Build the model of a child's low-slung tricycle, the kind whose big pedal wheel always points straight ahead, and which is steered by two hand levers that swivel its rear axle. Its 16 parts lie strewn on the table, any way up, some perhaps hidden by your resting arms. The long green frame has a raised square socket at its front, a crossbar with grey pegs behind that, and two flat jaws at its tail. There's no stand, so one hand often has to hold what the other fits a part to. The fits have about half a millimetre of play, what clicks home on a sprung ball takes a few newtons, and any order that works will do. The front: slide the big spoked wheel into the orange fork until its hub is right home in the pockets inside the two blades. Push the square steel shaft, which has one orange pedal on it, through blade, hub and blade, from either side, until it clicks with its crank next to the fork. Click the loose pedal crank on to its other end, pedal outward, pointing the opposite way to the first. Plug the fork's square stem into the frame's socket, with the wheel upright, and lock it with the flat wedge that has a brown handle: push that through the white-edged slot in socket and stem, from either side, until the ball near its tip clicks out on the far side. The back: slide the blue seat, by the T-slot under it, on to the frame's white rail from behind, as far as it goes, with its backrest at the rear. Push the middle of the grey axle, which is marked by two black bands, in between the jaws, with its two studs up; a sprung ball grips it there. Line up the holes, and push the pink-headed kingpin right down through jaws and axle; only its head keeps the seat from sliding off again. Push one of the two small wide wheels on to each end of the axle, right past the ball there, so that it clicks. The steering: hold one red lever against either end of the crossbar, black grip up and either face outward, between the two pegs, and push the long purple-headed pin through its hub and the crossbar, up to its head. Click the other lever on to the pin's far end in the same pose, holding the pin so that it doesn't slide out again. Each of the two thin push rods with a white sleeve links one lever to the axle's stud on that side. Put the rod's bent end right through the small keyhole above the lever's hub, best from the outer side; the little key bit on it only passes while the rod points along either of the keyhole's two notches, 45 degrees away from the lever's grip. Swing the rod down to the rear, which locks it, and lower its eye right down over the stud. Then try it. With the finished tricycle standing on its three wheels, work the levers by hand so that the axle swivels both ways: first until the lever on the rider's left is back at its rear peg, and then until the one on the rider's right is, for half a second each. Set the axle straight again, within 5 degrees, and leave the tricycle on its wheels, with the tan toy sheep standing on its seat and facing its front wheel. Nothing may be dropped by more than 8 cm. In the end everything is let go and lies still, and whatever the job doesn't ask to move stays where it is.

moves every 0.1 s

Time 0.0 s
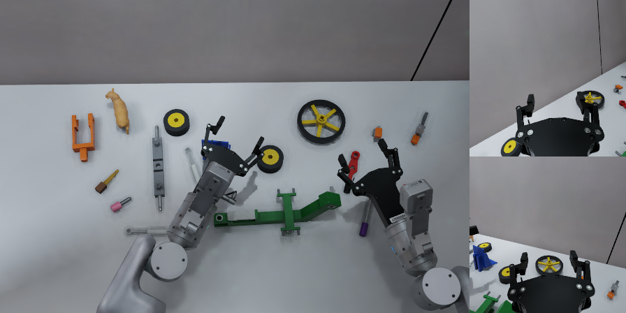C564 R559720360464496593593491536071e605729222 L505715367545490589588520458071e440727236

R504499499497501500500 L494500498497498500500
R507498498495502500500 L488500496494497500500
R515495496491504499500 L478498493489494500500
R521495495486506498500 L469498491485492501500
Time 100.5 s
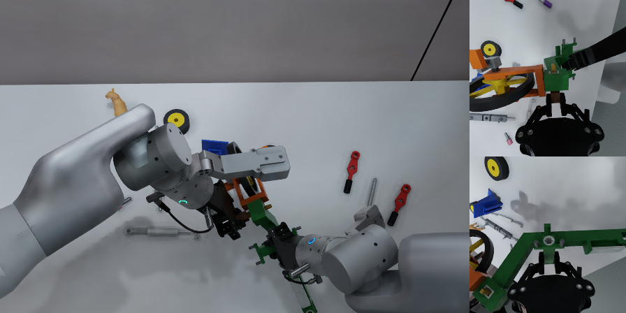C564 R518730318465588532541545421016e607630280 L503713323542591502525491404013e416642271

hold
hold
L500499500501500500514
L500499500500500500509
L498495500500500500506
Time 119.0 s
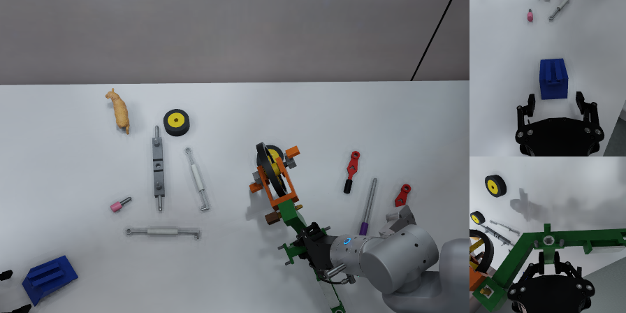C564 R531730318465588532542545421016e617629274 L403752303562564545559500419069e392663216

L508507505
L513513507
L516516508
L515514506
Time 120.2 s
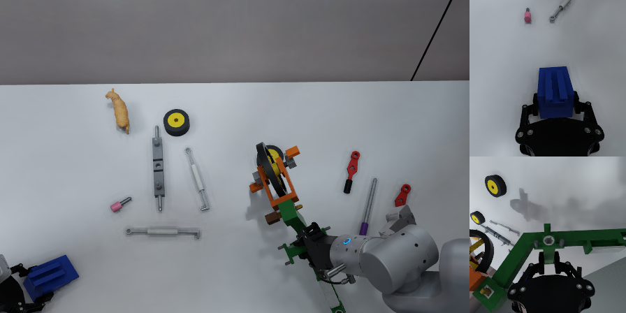C564 R531730318465588532542545421016e617629274 L410759308561565545559500419054e392663225

L500501499500500500490
hold
hold
hold
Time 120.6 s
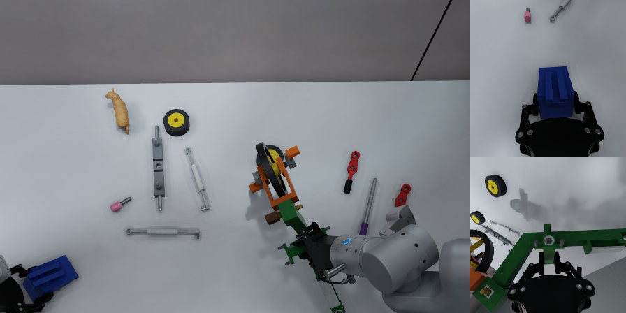C564 R531730318465588532542545421016e617629274 L410759308561564546559500420054e392663224

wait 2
L500496500
L500491500
L500483500
L499477502
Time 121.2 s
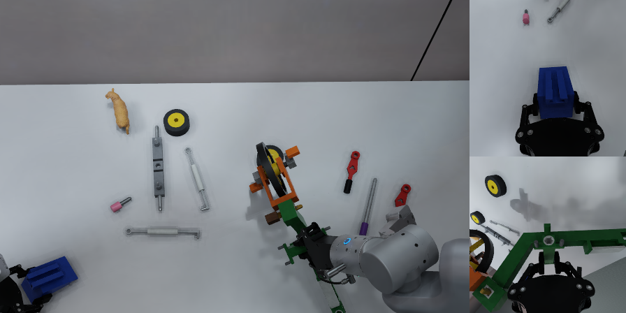C564 R531730318465588532542545421016e617629274 L411756307561566544559499419054e392663221

L499479503
L499484503
L500491502e500496497
L500495502e500495501
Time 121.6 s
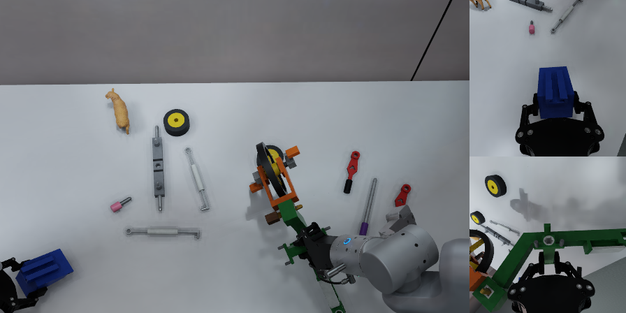C564 R531730318465588532542545421016e617629274 L410750309561564546559501420054e392663217

L500501498
L501502497
hold
L501499501
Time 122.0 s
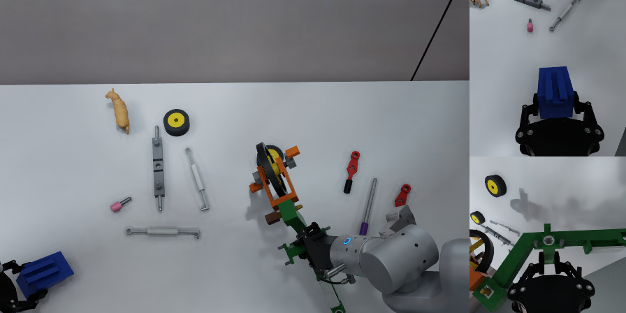C564 R531730318465588532542545421016e617629274 L410751308561565545559500419054e392662217

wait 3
R498500501499503502490 L502496501502501502490
R497500503498506504490 L504492501505502503490
R496501506497510507490 L507483502510504505490
R495502508497513510490 L509478502514506508490
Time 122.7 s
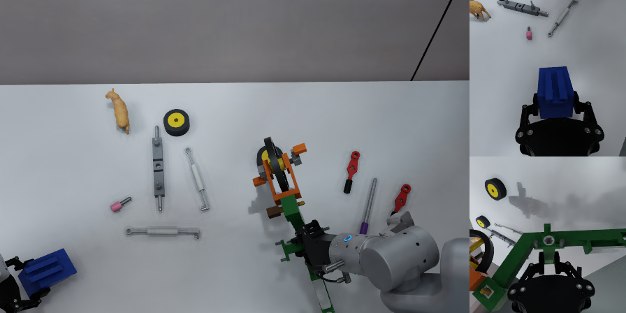C564 R529730319462586533529545416016e619632275 L413747308559564548554512417054e393662212

R494502509496515511490 L511474503516506509490
R494503508495515511490 L511474502516506508490
R493502509496515511490 L511475502515506508490
R494502509496515511490 L511477502515506509490
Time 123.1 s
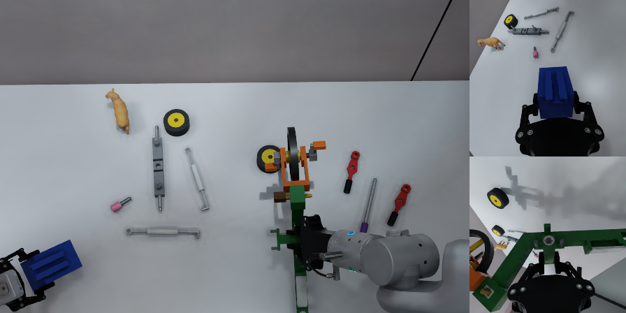C564 R527731323456582537502542409016e622640275 L418737310556560557543538418054e394662203

R493502508495514511490 L512479502516506509490
R494502508495515511490 L511481502515506508490
R493502509496515511490e507525501 L511482502515507508490
R493502509496515511490e506525501 L511483502515507509490e503495490
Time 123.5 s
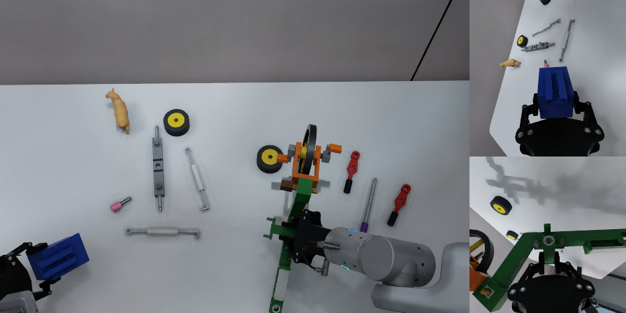C564 R524732326452577542476535409016e625648276 L423730311555553564528561426054e396662197

R493503508495515511490 L511484502515506509490e503494491
R493502508496514511490 L512486500515506509490
R494502508496514511490 L511487500515506509490
R494502508495515512490 L511487501515506508490
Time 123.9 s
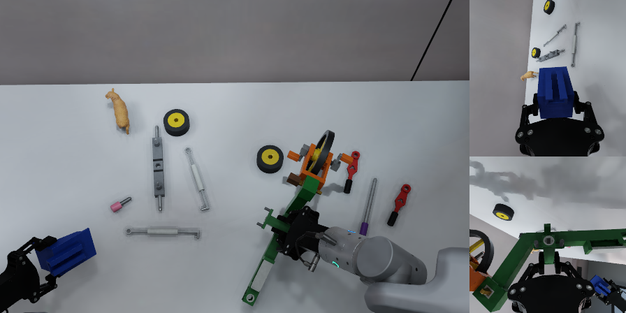C564 R522732329450572548452523415016e626656276 L428724312554546570512579440054e397661194

R493502508495515512490 L512487501514507508490
R493502508496515511490 L512488501514507509490e501497496
R493502508496514511490 L512487502515506509490e501496497
R491502507496513511490 L512490500514506509490
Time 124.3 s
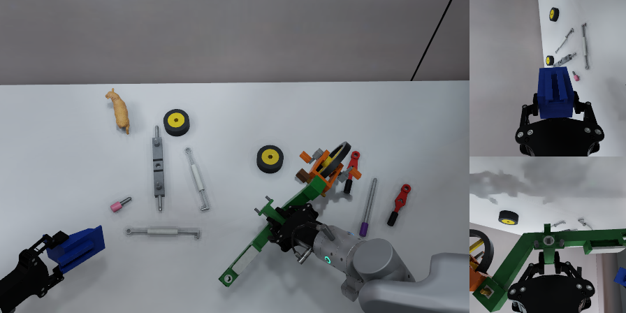C564 R520733334450567555431508428016e625662277 L433718313556537574494591458054e398661192

R490503506495514511490 L511490501515506509490
R489503506495514511490 L511490502515506508490
R489502506496514511490 L511491502515506508490
R490502506496514511490 L511491502515506509490e498496504
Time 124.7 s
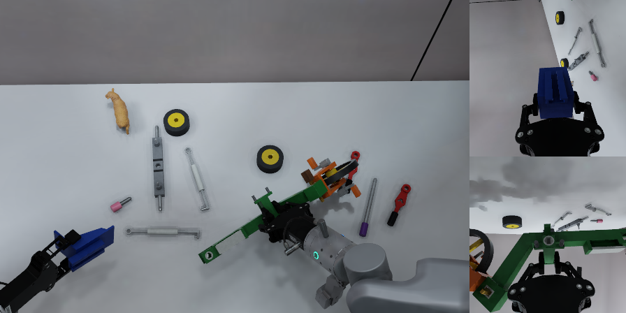C564 R518733337453563562417492445016e623668278 L438714314559528576479596481054e398662192

R489502505495513511490 L511491502515506509490e497494506
R489502506495513511490 L513494500514507509490
R491501504497510509490 L513495501514507509490
R492501502498506506490e494514501 L513494502515507509490
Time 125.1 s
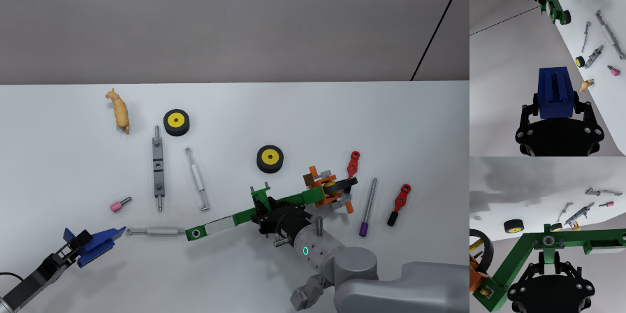C564 R516734340456560567411478461016e620674279 L443711314563520575465594505054e397661194

R494501500499502503490 L513494502515507509490
R495500499 L513496502514507509490
R496499499 L512496502515506509490e495495514
R496499499 L512496503515506508490e495494515
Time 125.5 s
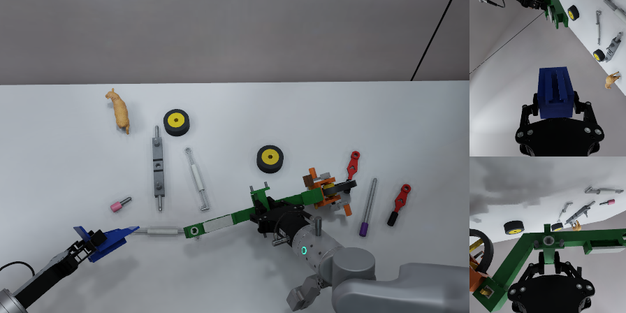C564 R515734340456560567410476463016e620676279 L448708315568512572455584529054e396661198

R496499499 L513500501513507509490
R496499499 L513499501514507509490
R497499499 L513499501515507509490
L513500502515507509490
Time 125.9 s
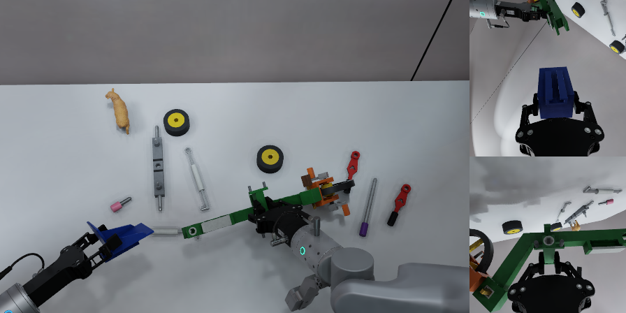C564 R514734340456560567411476462016e620676279 L453708315574506567448568551054e394661204

R499499500 L512500502515507509490
L512500502515507509490
L512500502514507509490
L513501502514507509490
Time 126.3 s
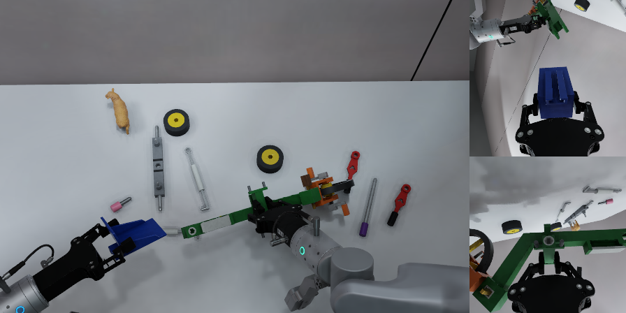C564 R514734340456560567411476462016e620676279 L458708316580503560446548569054e393662211

L513502502515506509490
L513503501515507509490
L513504501515507509490
L512504502515507509490
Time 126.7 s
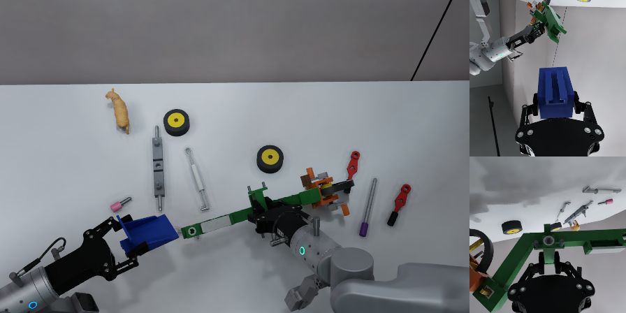C564 R514734340456560567411476462016e620676279 L464709316585501552449523583054e392662218

L512505502515507509490
L512506502515506509490
L513508502514506509490
R500500501 L513510502514507509490
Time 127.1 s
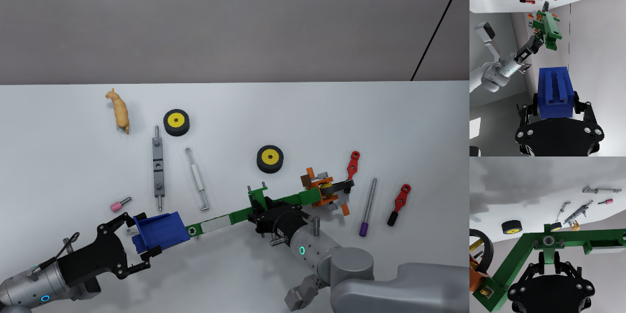C564 R514734340456560567411476462016e620676279 L469711317590503544456497590054e392663226

L513512502515507509490
L512513501515507509490
R500499500 L513513501514507509490
L512512502513506508490
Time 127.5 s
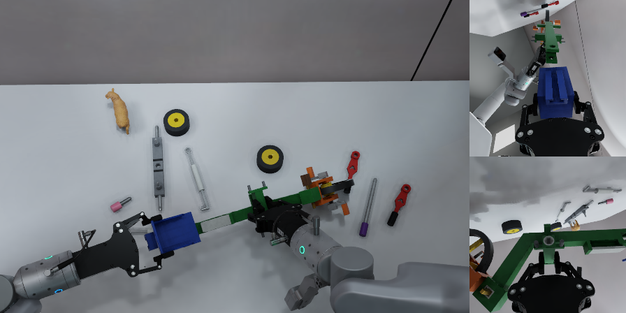C564 R514734340456560567411476462016e620676279 L474716317593506536467472590054e393664233

L508507501507504505490
L507504502503502502490e501505504
L508504503503501502490
L508505502
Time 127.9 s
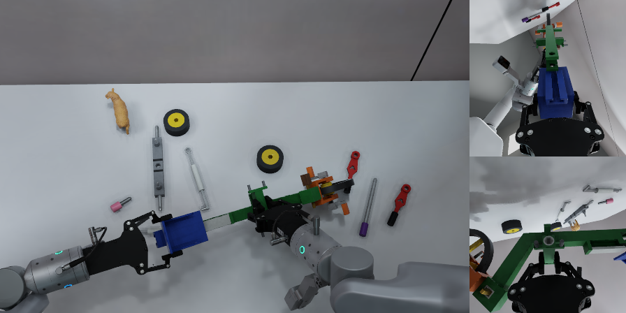C564 R514734340456560567411476462016e620676279 L477718318594508534471465589054e394665237

L507504501501501501490
L506503501
L506502502
L506502503
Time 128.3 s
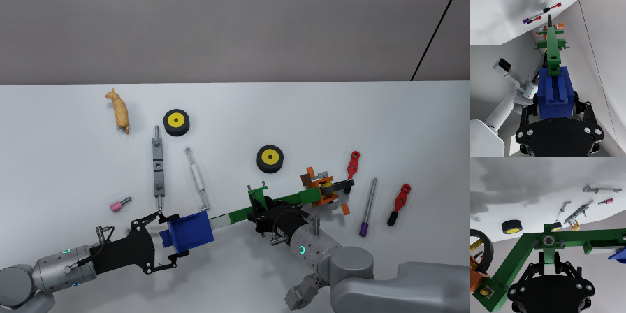C564 R514734340456560567411476462016e620676279 L480719319594508533472464589054e395665238

L505502503
L503501501
hold
hold
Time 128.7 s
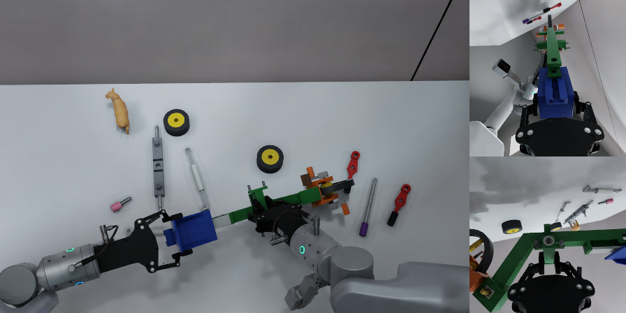C564 R514734340456560567411476462016e620676279 L481719320594508533472464589054e395666239

hold
L500501501
L501501501
L502501501
L503501501
L504501502
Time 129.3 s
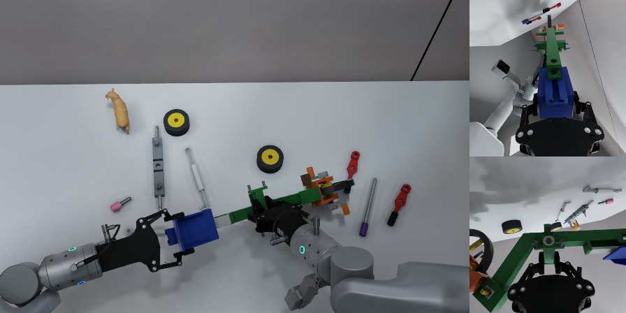C564 R514734340456560567411476462016e620676279 L482719320594508533472464589054e395666240

L504502502501499500490
L504502501
L503502500
L503501500
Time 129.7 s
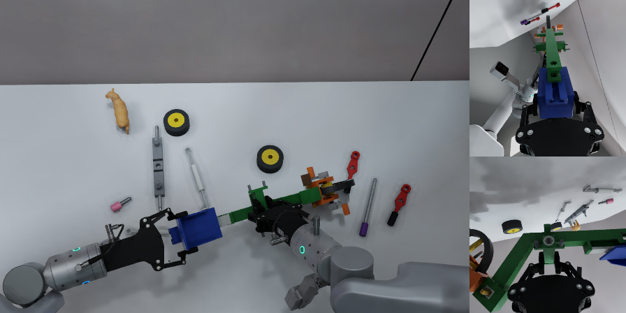C564 R514734340456560567411476462016e620676279 L483720321594508534471463588054e395666241

L502501500
hold
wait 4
L503501502
L507502503
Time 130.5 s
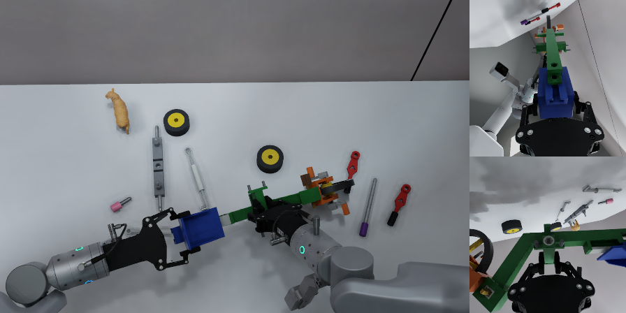C564 R514734340456560567411476462016e620676279 L484720321594508534471463588054e396667242

L510503504
L512504505
L513504505
L513504506
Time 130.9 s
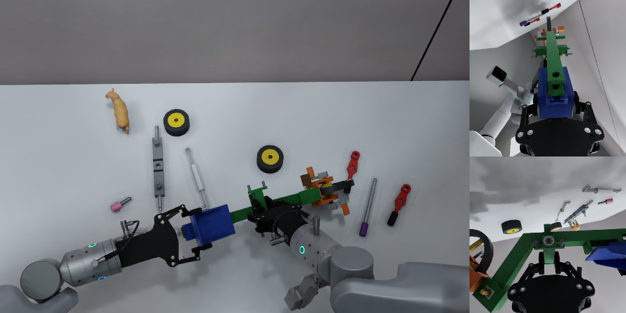C564 R514734340456560567411476462016e620676279 L489721323594508534471463588054e397668246

L512503505
L510503504
L507502503
L507502503
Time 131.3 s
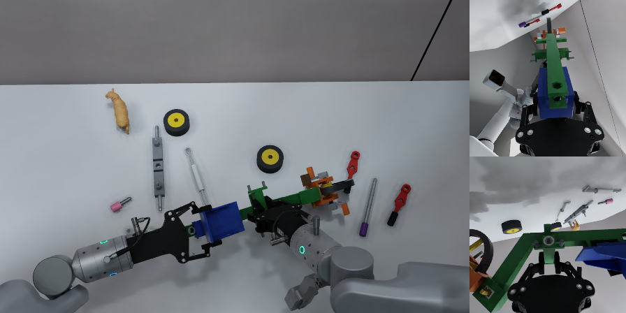C564 R514734340456560567411476462016e620676279 L493722325594508534471463588054e398669249

L507502503
L505502502
L503501502
L504501502
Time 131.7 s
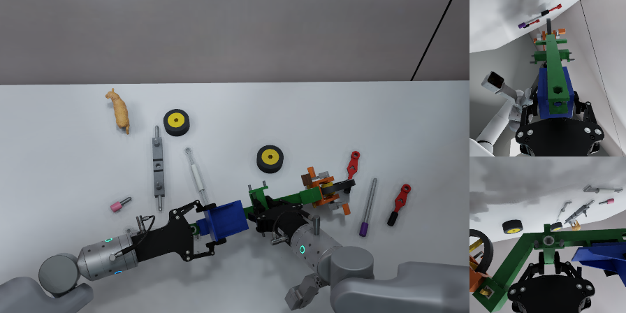C564 R515734340456560567410476463016e620676279 L495723326594508534471463588054e399669250

L503501501
L502500500
R498499499 L500500499
R498499499 L499499499
R498499499
R498499499
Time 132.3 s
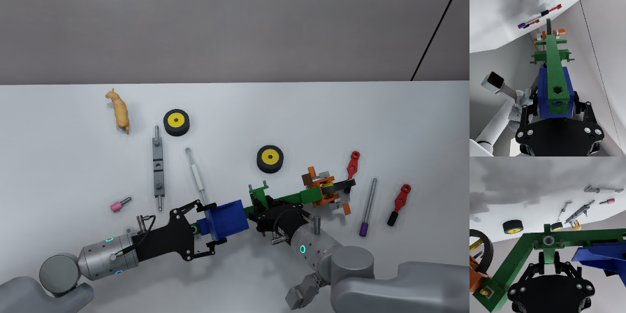C564 R515734341456560567410476463016e620676279 L495723326594508534471463588054e399669250

hold
hold
L500500500500500500514
L500500500500500500509
L495499498500500499505
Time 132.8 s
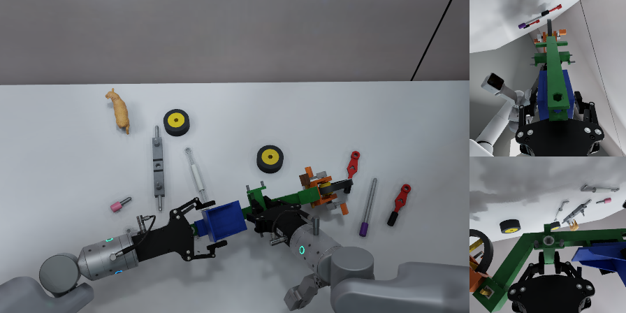C564 R514733340455559567411475462016e620676279 L495723325594508534471463588063e399669250

R503502502 L490499496
R503502501 L480499494
R502502501 L472499492
R504504507499503498490 L469496492497497499473
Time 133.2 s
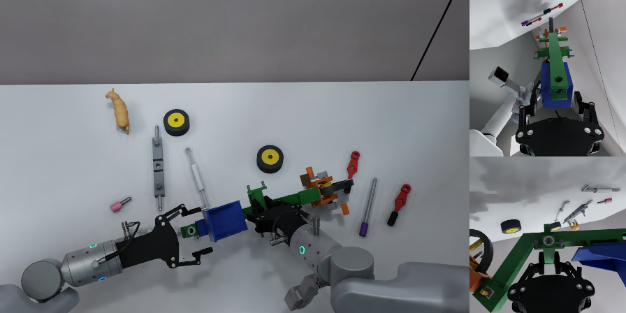C564 R514734340456560567410476463016e619676280 L487722322594507533471465589057e397668245

R505506513499504497490 L471493492494496497473
R508508523499506495490 L474490490491494494483
R512510530498509494490 L476489489488492493500
R509506523499507496490 L484492492491494495500
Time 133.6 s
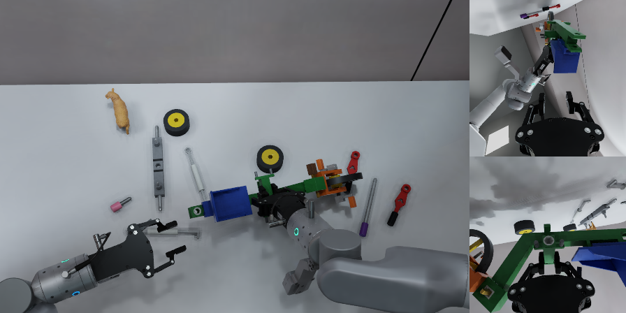C564 R518737349467564569406481472016e614676283 L478719318591505540462480590036e394665235

R509506523499507495490 L484491493492495494500
R512509528498509493490 L482489491489494493500
R511506525499508495490 L483492492492494495500
R512505524499509495490 L483491492491494493500
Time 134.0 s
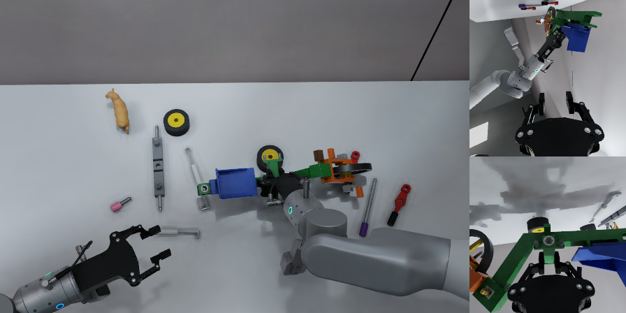C564 R521740358478568570402487482016e609676285 L472715315589503545455494589036e393663227

R514507527498511493490 L481490491487493491500
R511504523498508494490 L481492493486492491500
R508502516499506496490 L483494495486493490500
R505500508500503498490 L485495496486494489500
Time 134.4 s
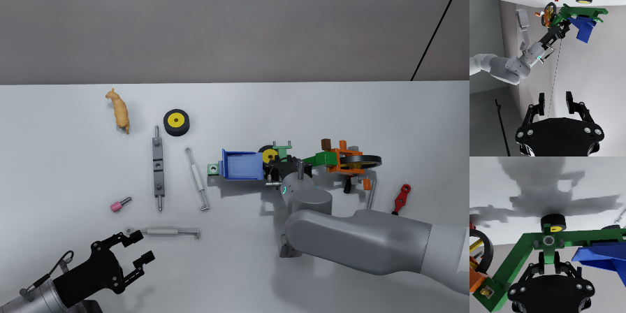C564 R526743366493571570400495494016e602676288 L465712312584500554447522582036e392662217

R501500502 L484496496485494489500
L485497496485494490500
L485497497486494490500
L487497498486495489500
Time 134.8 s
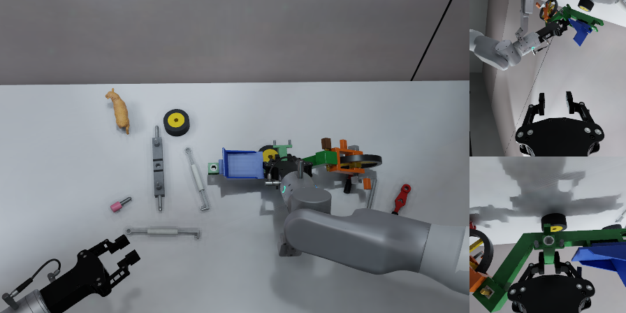C564 R526743367493571570400496494016e601676288 L460710311580500560447545572036e393660211

L488498499486495488500
L489499500487495488500
L490500500486495488500
L490501499486496488500
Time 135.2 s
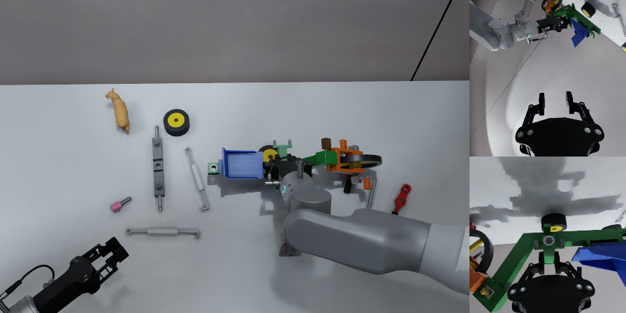C564 R526743367493571570400495494016e601676289 L456710311576499566454571554036e393659208

L489501500487496488500e501493497
Re499494502 L490502501487495488500e500493500
Re499493502 L491505501486496488500
L493505501486496487500
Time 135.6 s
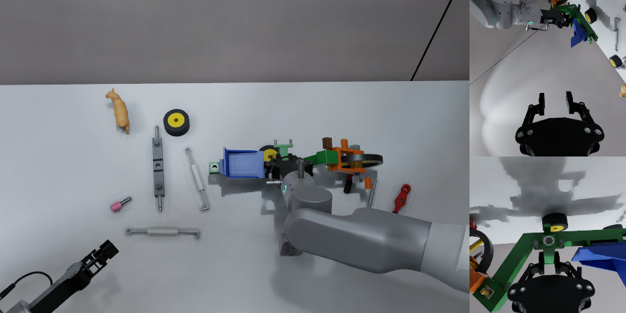C564 R527742367493571571400496494016e601675289 L452710311571498570468588536036e394658207

L493505504487495487500
L494506504488496487500
L494506503488496487500
L495506504487496487500
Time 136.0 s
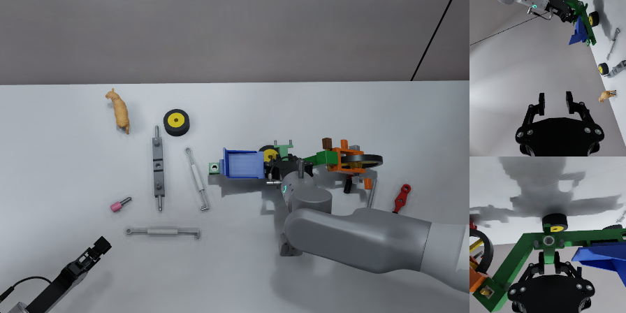C564 R527743367493571570400496495016e601674289 L450711313566497575485597517036e393658208

L495506504487496487500
L497507505488495486500
L498509506489495486500
L500510506489496486500
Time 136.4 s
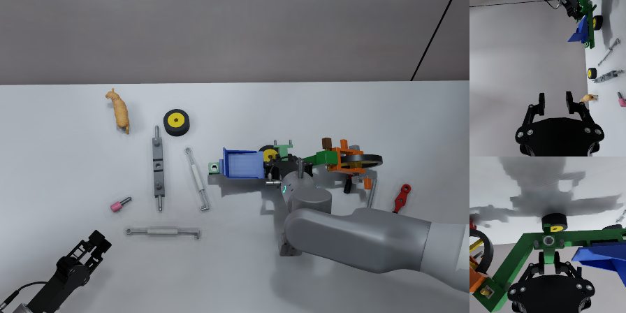C564 R526743367493571570400496494016e601674289 L448713315560496580506600500036e393658210

L500510506488495486500
L499510506488495486500
Re499494502 L500509506489495485500
Re499494502 L501510508489494486500
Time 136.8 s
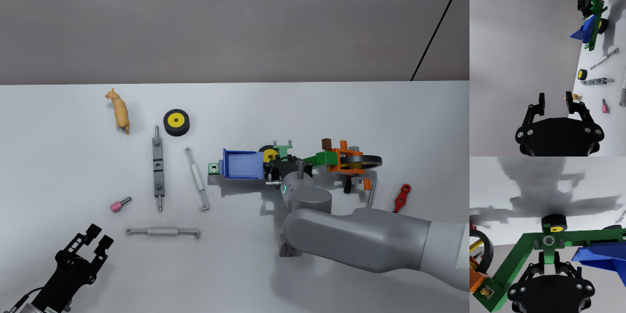C564 R526743367493571570400495495016e601673289 L447717319552498586528595485036e393659213

L503511508489494486500
L503512508490494485500
L504513509490494486500
L505513510490493486500
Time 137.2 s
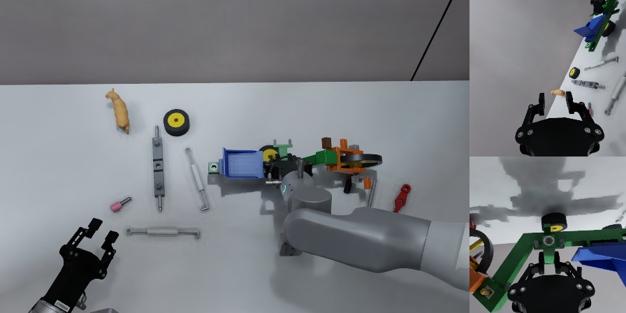C564 R526742367493571570400496494016e601673289 L447721323542500591550583477036e392661218

L505513510490493486500
L505514509489493486500
L505513510489493486500
L507513511490493487500
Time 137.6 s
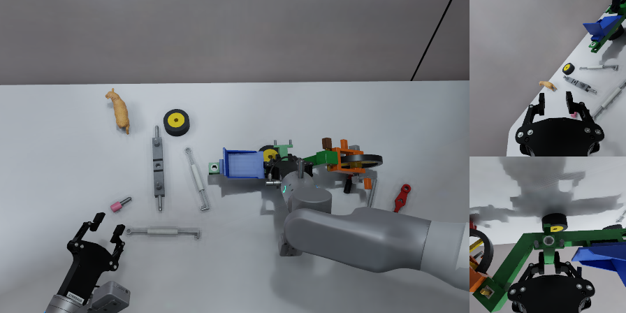C564 R526743367493571570400496495016e601673289 L448725327533505594568568473036e392663223

L508515512491492487500
L509516513490491487500
L510517513490491487500
Re499494501 L510515513491491487500
